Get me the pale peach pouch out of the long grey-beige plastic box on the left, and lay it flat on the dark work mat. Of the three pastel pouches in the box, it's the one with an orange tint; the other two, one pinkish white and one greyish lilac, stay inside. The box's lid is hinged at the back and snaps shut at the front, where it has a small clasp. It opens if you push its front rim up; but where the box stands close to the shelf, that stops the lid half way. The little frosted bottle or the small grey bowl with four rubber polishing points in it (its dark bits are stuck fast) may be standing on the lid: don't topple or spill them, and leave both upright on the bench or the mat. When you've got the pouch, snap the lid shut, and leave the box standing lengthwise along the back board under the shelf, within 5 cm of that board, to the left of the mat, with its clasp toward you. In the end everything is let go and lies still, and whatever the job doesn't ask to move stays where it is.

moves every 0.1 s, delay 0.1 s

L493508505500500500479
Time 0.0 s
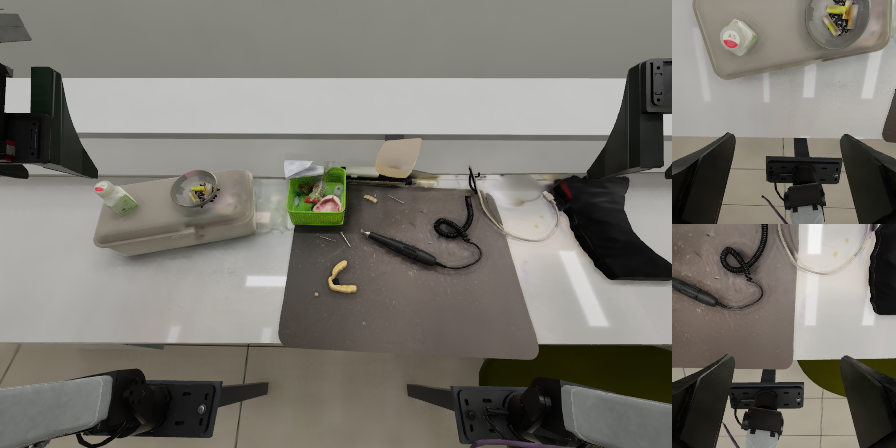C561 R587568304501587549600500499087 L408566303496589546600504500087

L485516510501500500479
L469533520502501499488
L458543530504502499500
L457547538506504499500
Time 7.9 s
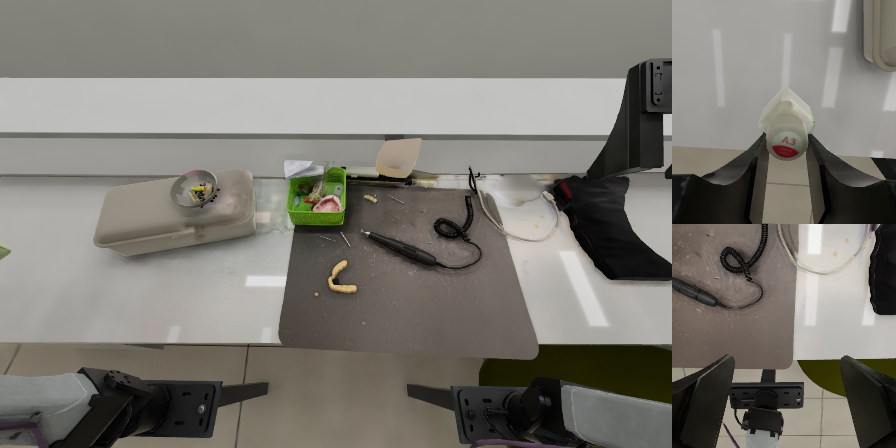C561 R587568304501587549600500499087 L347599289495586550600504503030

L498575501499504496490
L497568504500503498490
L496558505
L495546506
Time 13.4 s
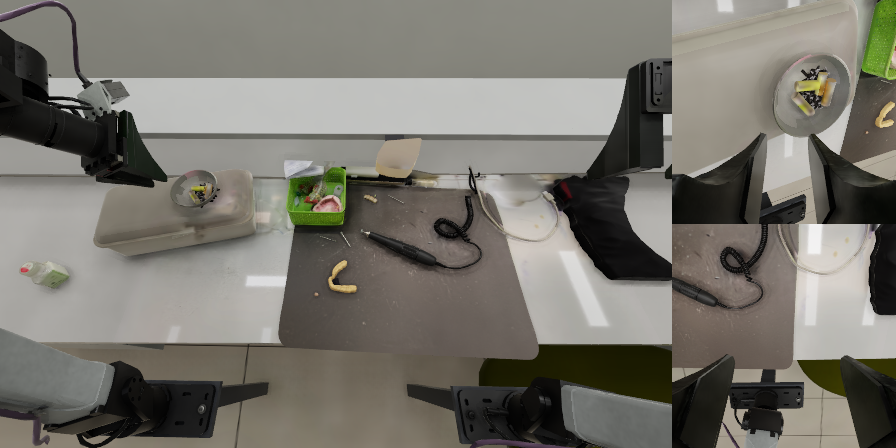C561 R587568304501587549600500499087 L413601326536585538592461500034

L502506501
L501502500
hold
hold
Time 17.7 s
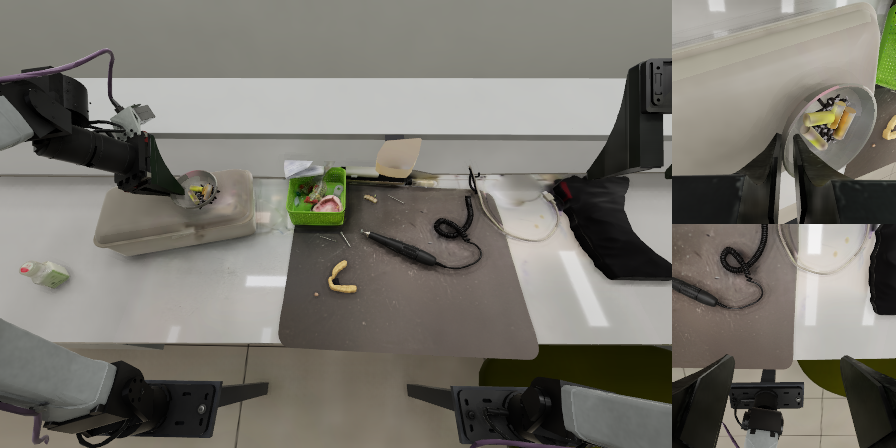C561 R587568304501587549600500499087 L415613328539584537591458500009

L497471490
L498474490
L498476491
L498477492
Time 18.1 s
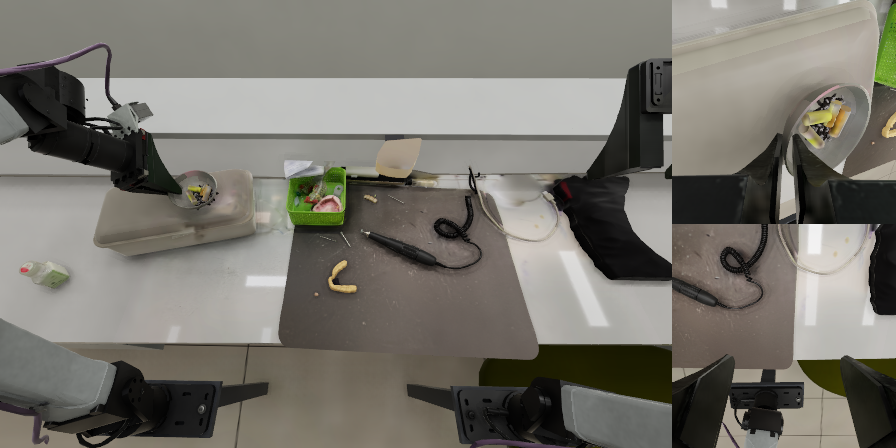C561 R587568304501587549600500499087 L415611328538585536591459501008

L498476492
L498477492
L499479492
L500483493
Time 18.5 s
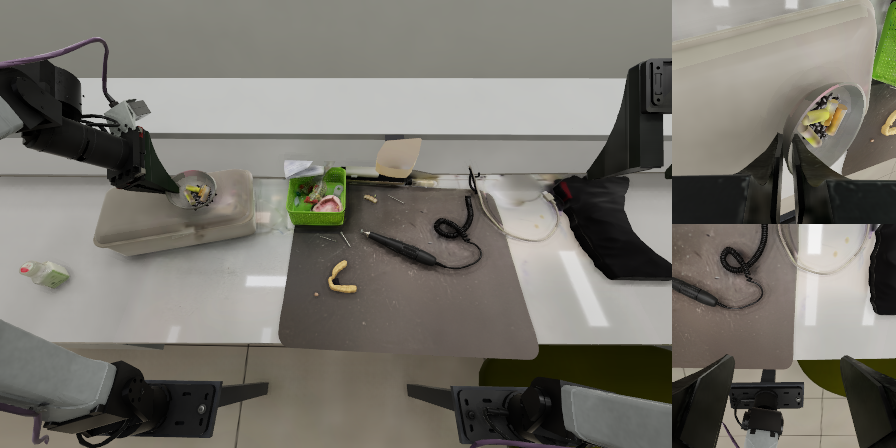C561 R587568304501587549600500499087 L414608327536586536592461501007

L502487496
L502493500
L502498501
L501500501
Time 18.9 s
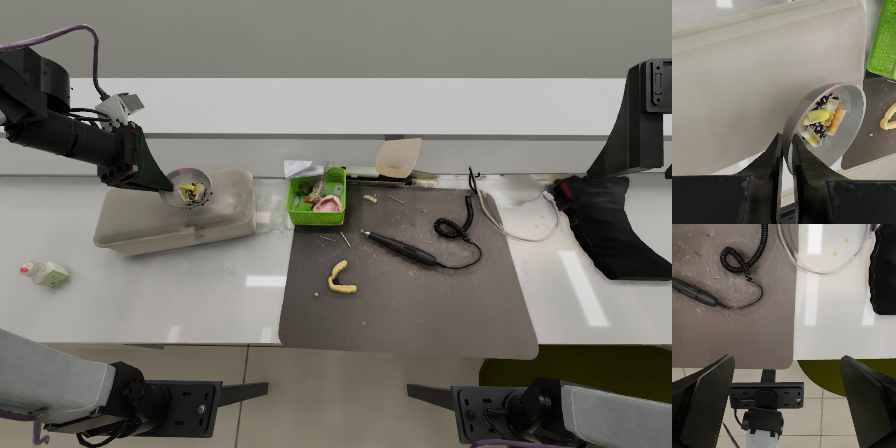C561 R587568304501587549600500499087 L415605325536586536592461500007

L501500502
L501500502
L501500502
L501500502
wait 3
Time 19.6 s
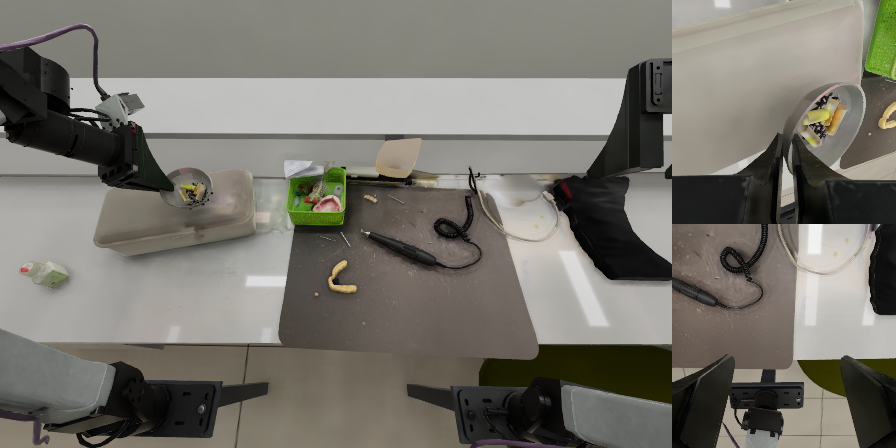C561 R587568304501587549600500499087 L415605326537586536592460500007

hold
hold
L492501493
L485501485500500499494
L468500469500500498494
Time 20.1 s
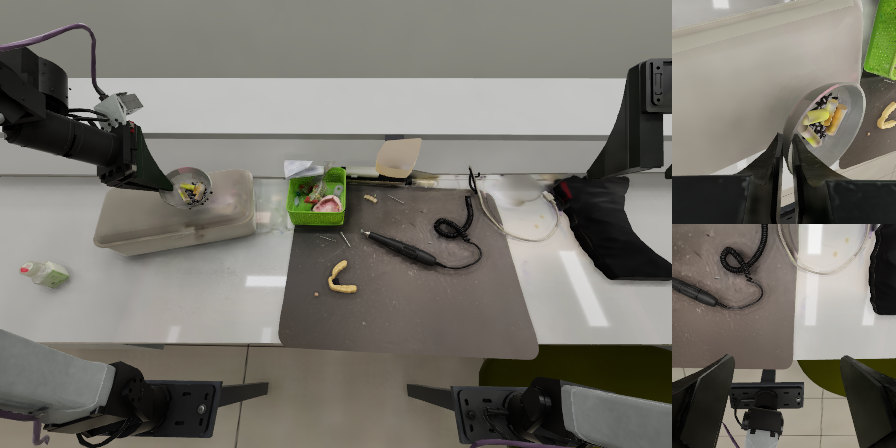C561 R587568304501587549600500499087 L413605325537585538592460501007

L457501454499501497494
L453502441498503497494
L455503437497505496494
L460504435497507495494
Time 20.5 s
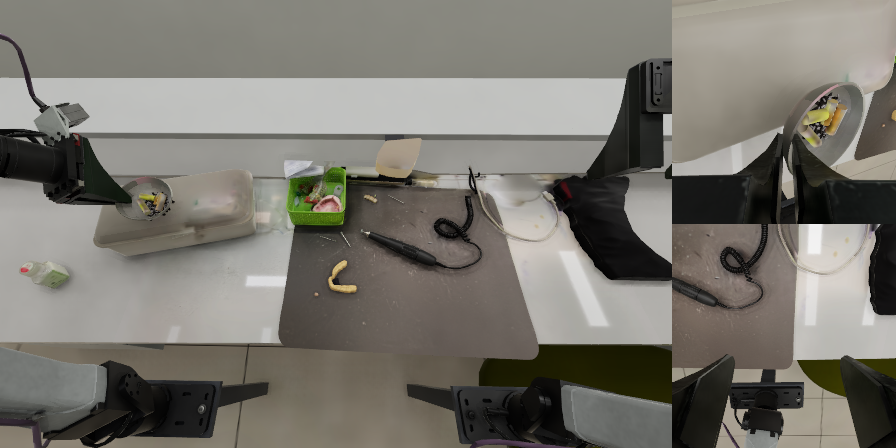C561 R587568304501587549600500499087 L393603313535584542591459505007

L462504435497508494494
L465505437497509494494
L466506440497509493494
L471515450497509492494
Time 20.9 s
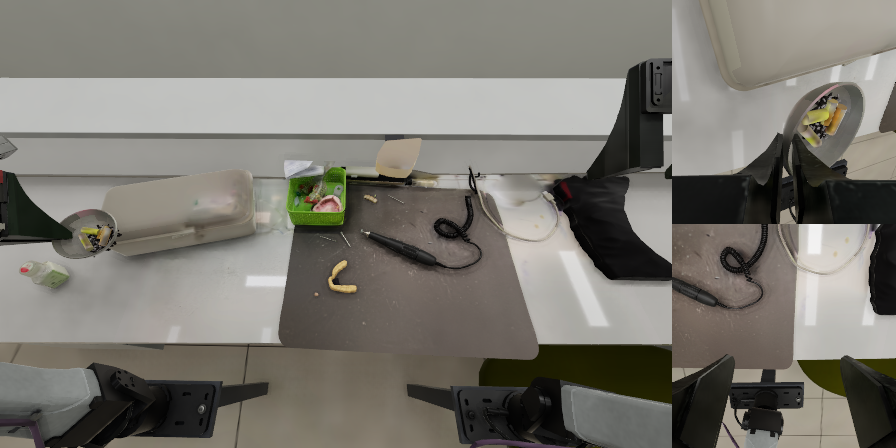C561 R587568304501587549600500499087 L376603294536583543591458505007

L477524457496509491494
L490539468496509491494
L498548477496508493494
L505558484496507494494
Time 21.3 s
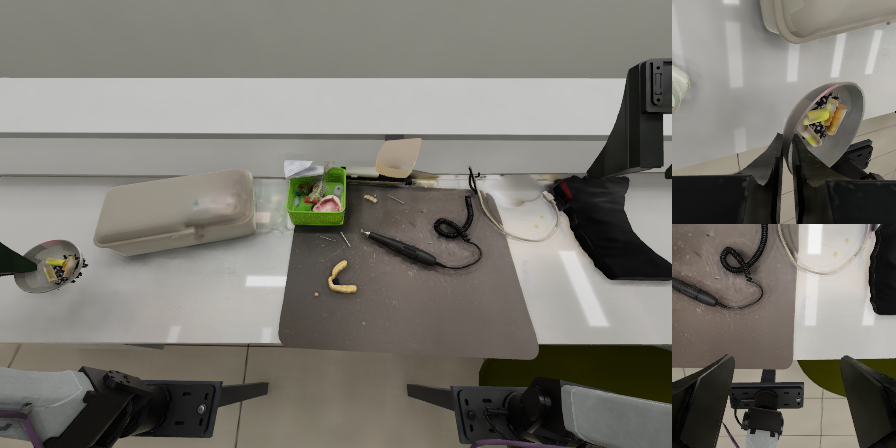C561 R587568304501587549600500499087 L367610284540582542589455502007

L507568488496505495494
L505565492496504496494
L503559494497503498494
L502547495497502499494
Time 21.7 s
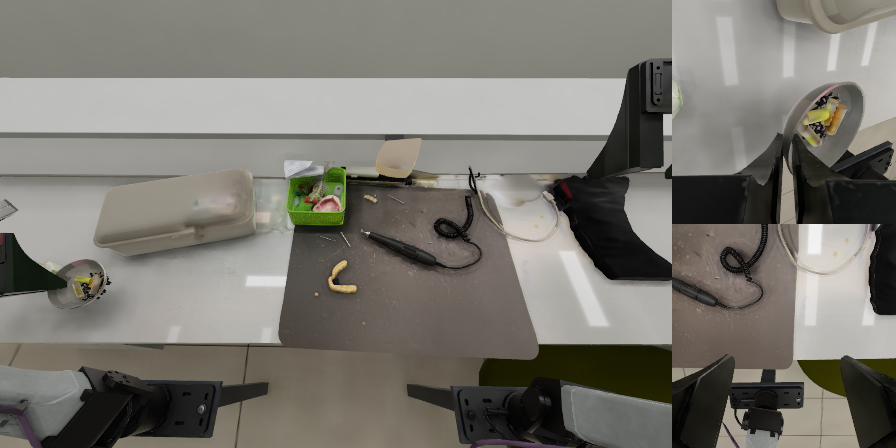C561 R587568304501587549600500499087 L368627283543581540588453500007

L505540493497502498494
L507532492496502497494
L509527491496502496494
L511521490495502496494
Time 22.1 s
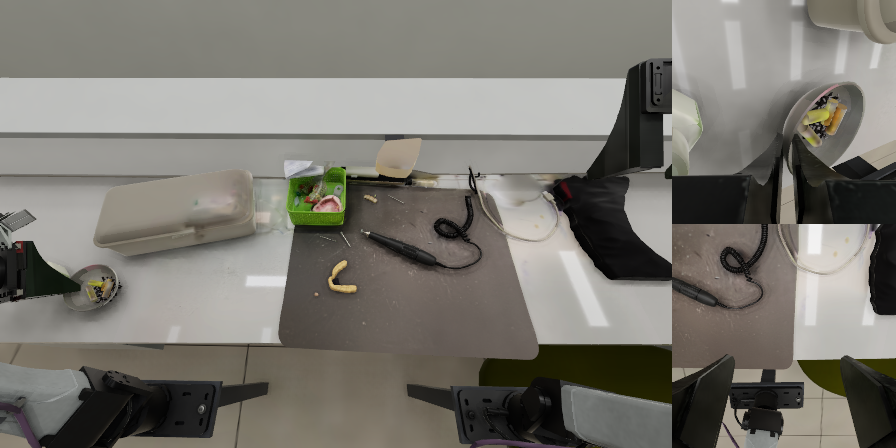C561 R587568304501587549600500499087 L366633284541581541589455499007

L512518489495502495494
L513516488494502494494
L514515488494501494494
L515515488494501494494
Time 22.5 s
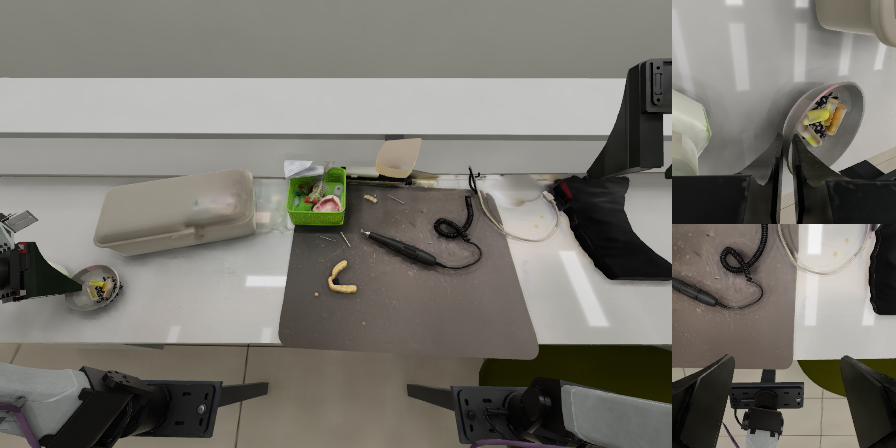C561 R587568304501587549600500499087 L365634284540581542590456498007

L515515488494501494494
L512513489494501494494
L507508493496501496494
L505507494497502498494
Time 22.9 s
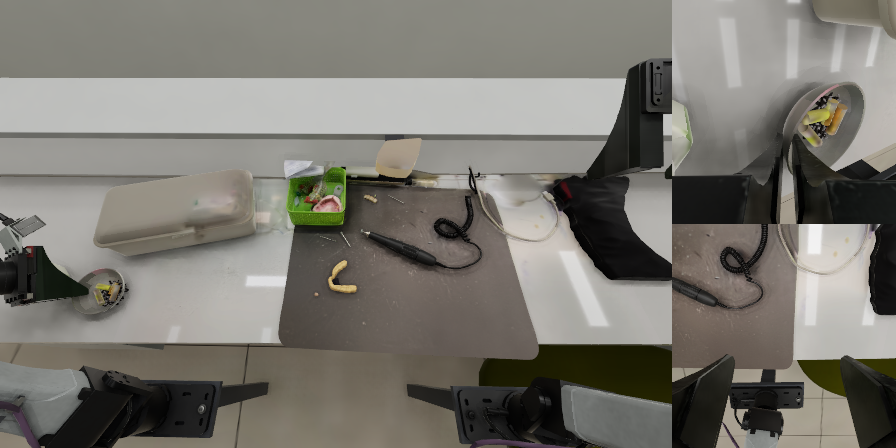C561 R587568304501587549600500499087 L368636283544580540588452500007

L503506495497502499494
L501505495498502500494
L501505495498502500494
L501505496498502501494
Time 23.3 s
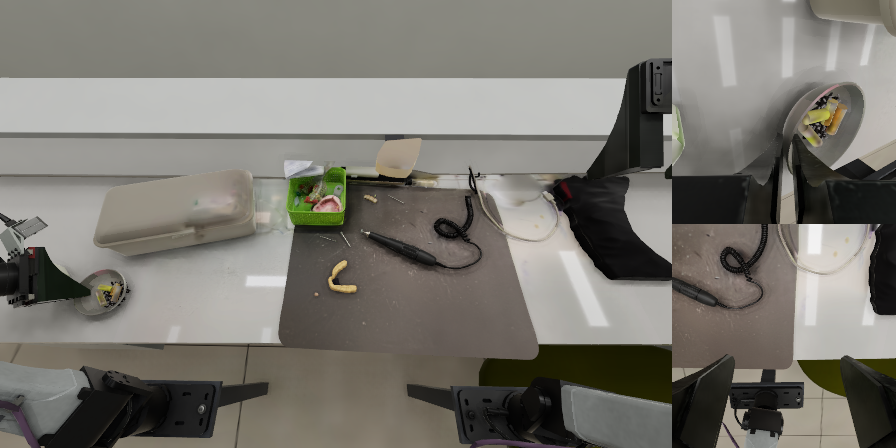C561 R587568304501587549600500499087 L369637282545580539587451500007

L500505496
L500505496
L500505496498502501520
L500505496498502501520
L500504497499501501516
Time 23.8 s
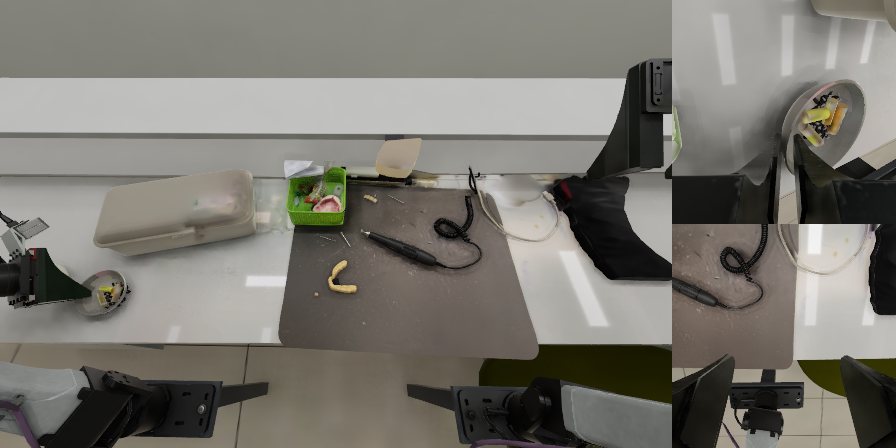C561 R587568304501587549600500499087 L369638281546580537587450500025

L500500500500500500500
hold
L500499500
L500498500
L499497500
L499496500
L499495500
L499494500
L499493500
L499493500
L499484500
L499474500
L505456504
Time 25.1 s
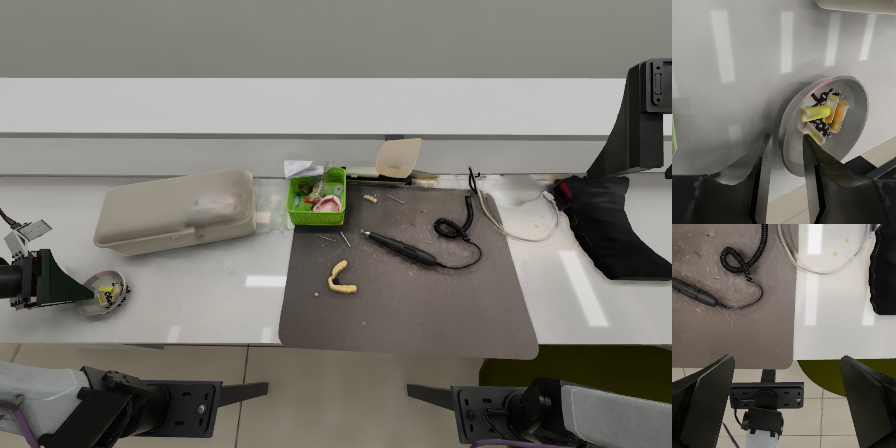C561 R587568304501587549600500499087 L369638281547581536587450500025

L510439509
L530431519502499501540
L550428528502498501540
L561437531504500504540
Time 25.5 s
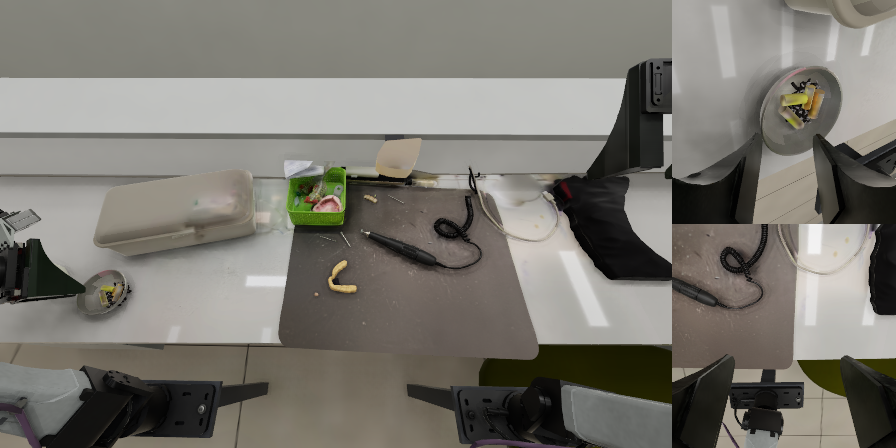C561 R587568304501587549600500499087 L373625285544583535589454497065

L564450528506500505523
L551466520512503514515
L534476520519506524500
L521482521524509532500
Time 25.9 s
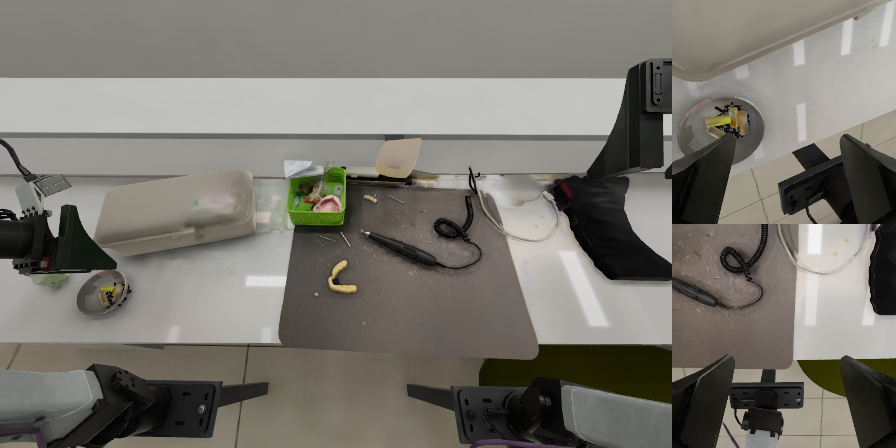C561 R587568304501587549600500499087 L393616289538586535592465486086

L513483525527511537500
L509484528529512539500
L508484529530513540500
L506481532531513541500
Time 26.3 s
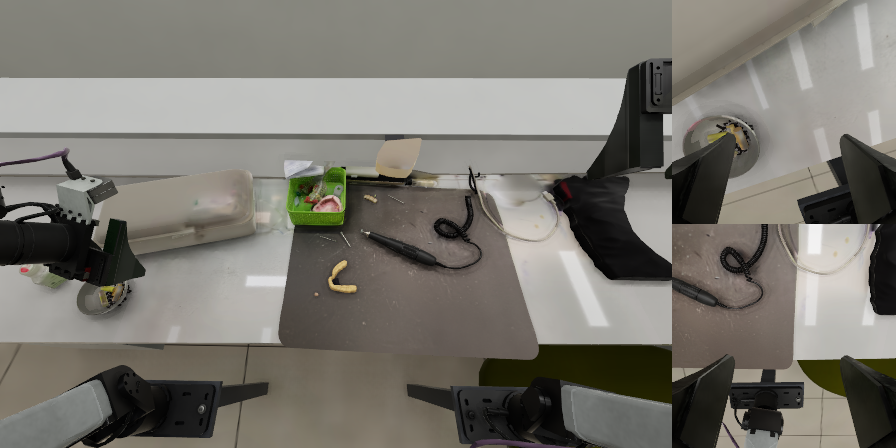C561 R587568304501587549600500499087 L402616291516587546593502463086

L505478534533512541500
L505475535534512540500
L505472536536512540500
L506467537537513540500
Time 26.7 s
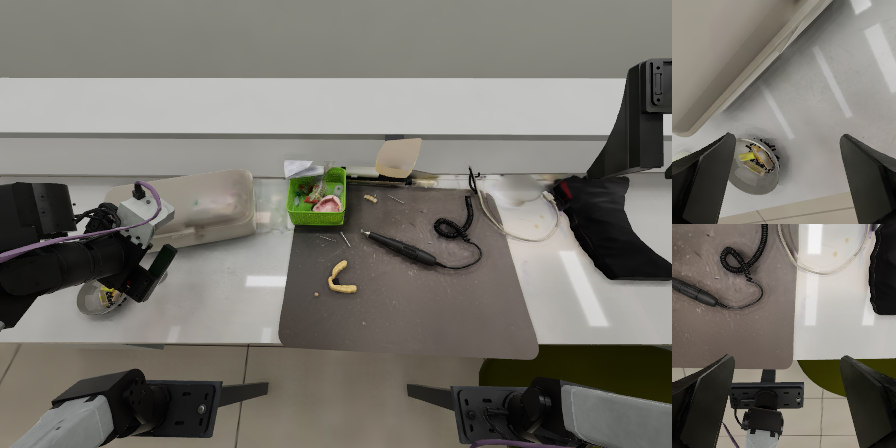C561 R587568304501587549600500499087 L409619294497579561574543448086

L507463537538513539500
L507460536539513538500
L507458535541513537500
L507459533537510530500
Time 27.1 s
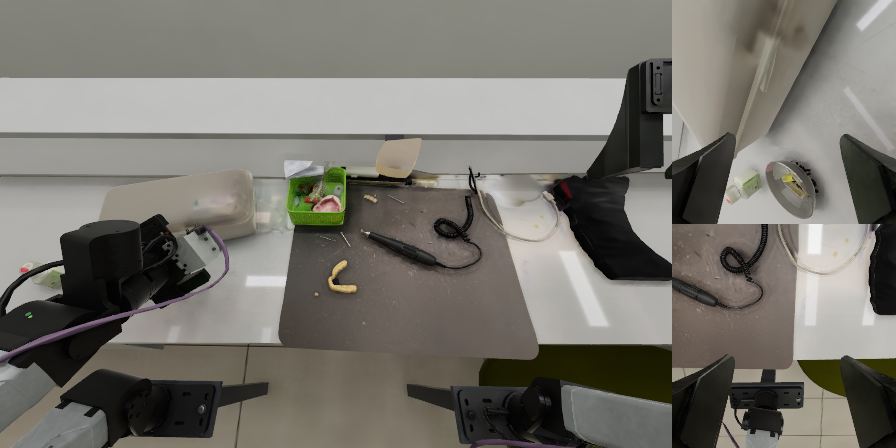C561 R587568304501587549600500499087 L414622298486562577535576446086

L508458532533508523500
L507459531528505515500
L506468527523504510500
L505472522520503505500
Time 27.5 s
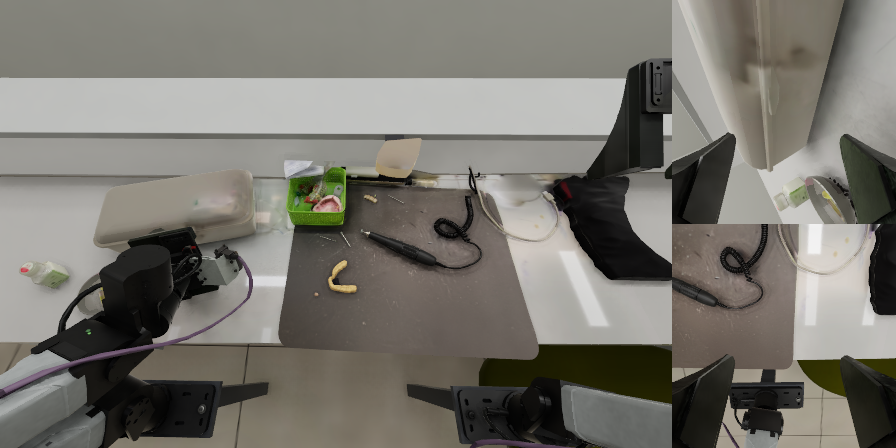C561 R587568304501587549600500499087 L415623301481548585508587452086

L507472520519503502500
L508467519519502498500
L508465518518501496500
L507466515517501495500
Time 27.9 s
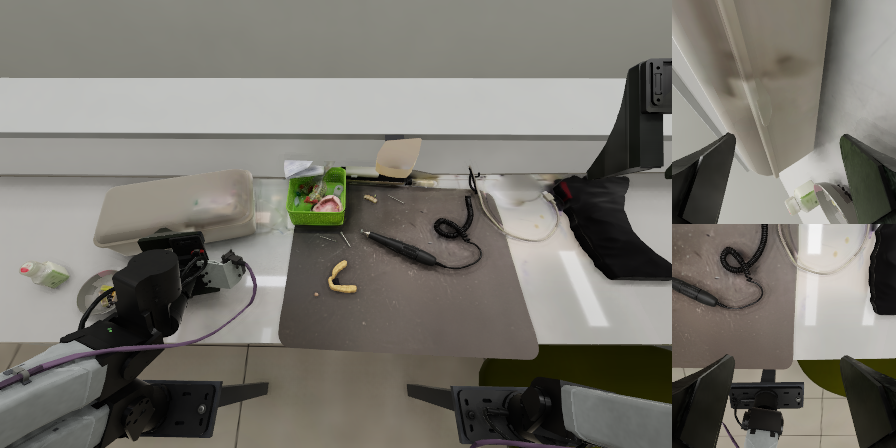C561 R587568304501587549600500499087 L415624303480545587501589454086

L507469513515500495500
L506471512514500495500
L506472512514500494500
L506474511513500494500
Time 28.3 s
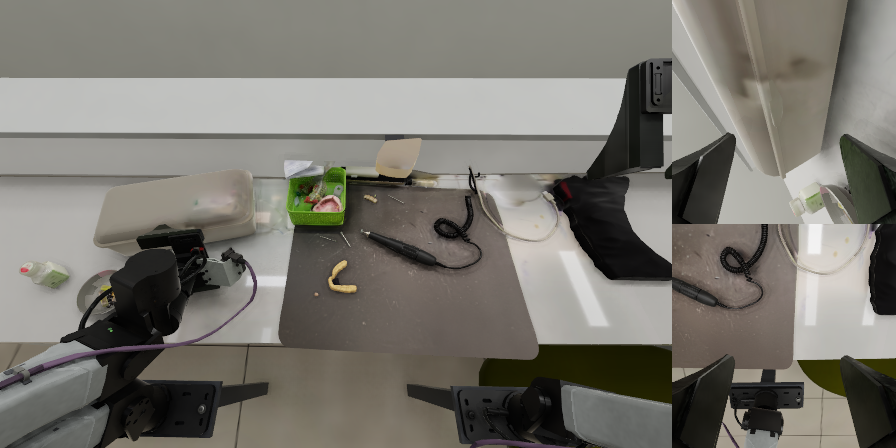C561 R587568304501587549600500499087 L416622304481542589501590457086

L505478509511500495500
L504484507508500497500
L502490505504500498500
L501495503
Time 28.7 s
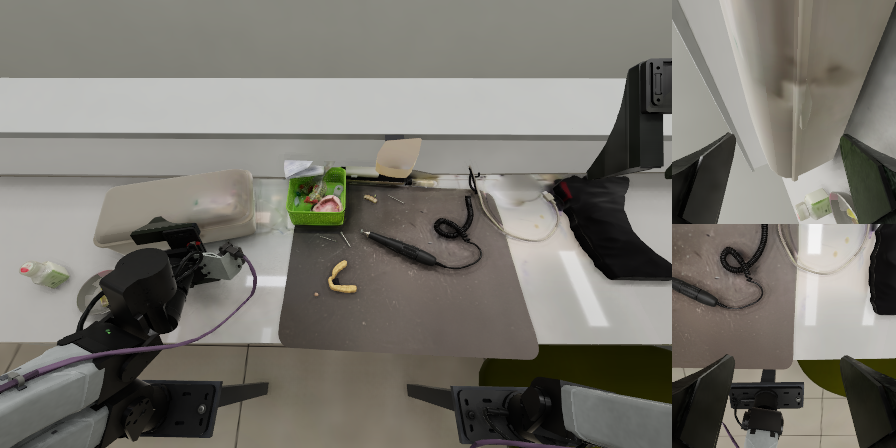C561 R587568304501587549600500499087 L417618306482535592504594465086

L501497502
L501497502
L501498502
L501498502
hold
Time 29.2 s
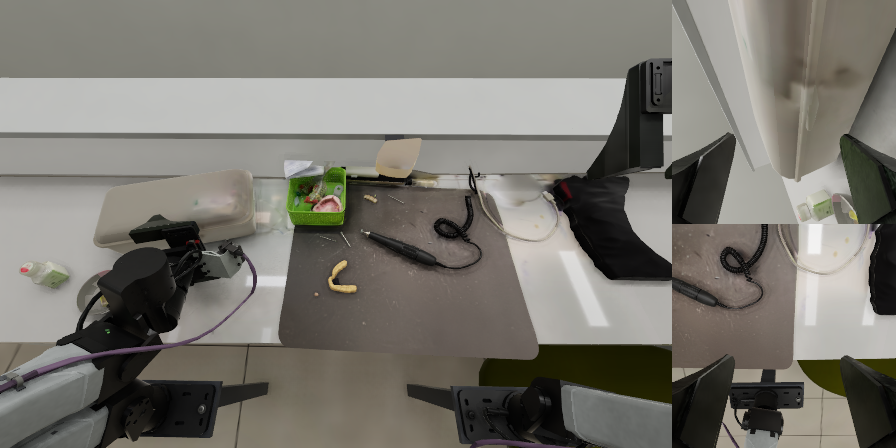C561 R587568304501587549600500499087 L417617306482534592504594467086

hold
L500502499
L500503499
L500502499
L500502499
L500503499
L500502499
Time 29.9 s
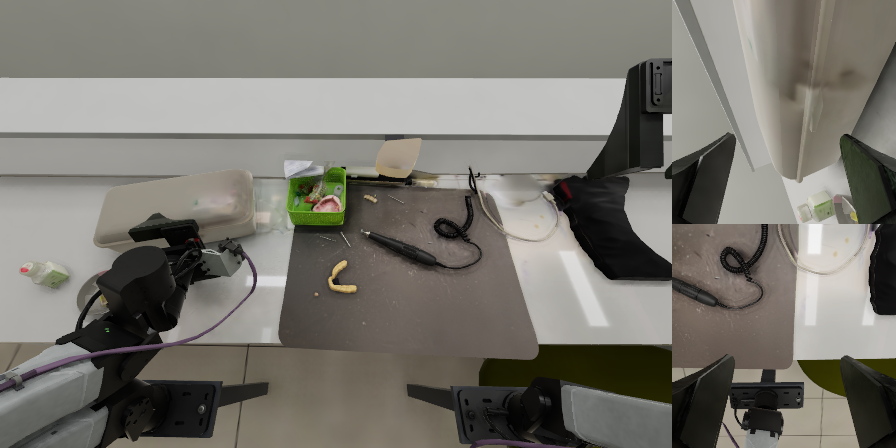C561 R587568304501587549600500499087 L417617306482533593504594467086

L500502499
hold
hold
hold
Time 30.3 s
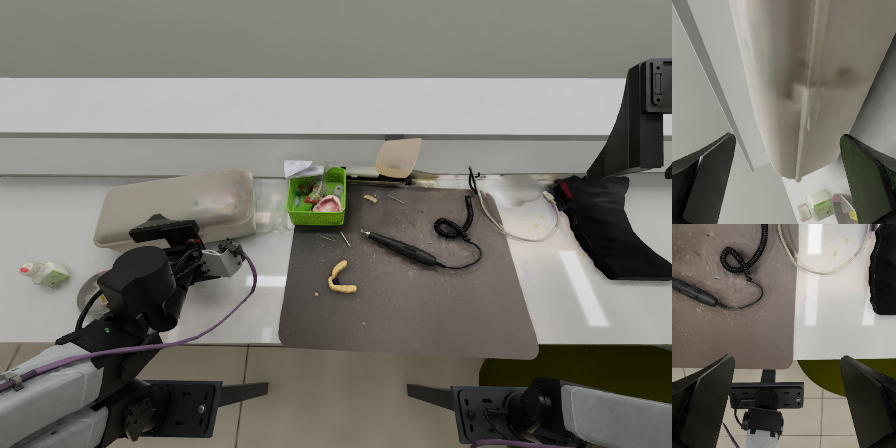C561 R587568304501587549600500499087 L417617306482534592504594466086

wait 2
L499502503
L499504507
L498505514498500499500
L497503521
L497497525501500498500
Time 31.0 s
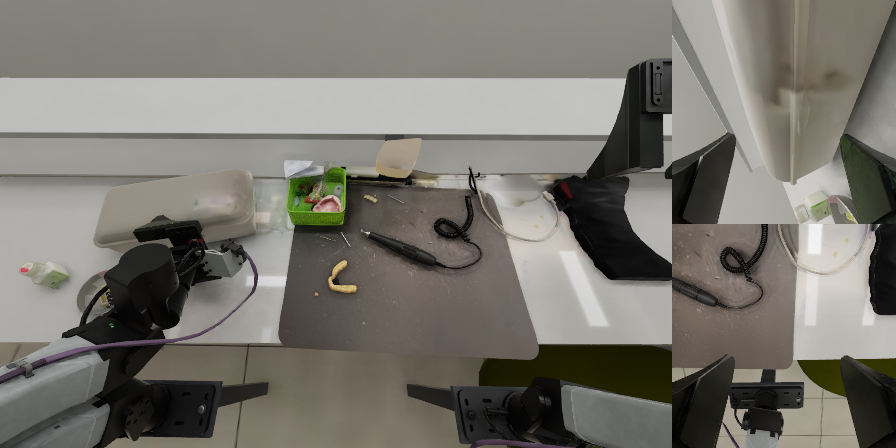C561 R587568304501587549600500499087 L416621308481540590504592460086

L499494525502501498500
L500492520503502498500
L500494516502502499500
L500494509503502500500
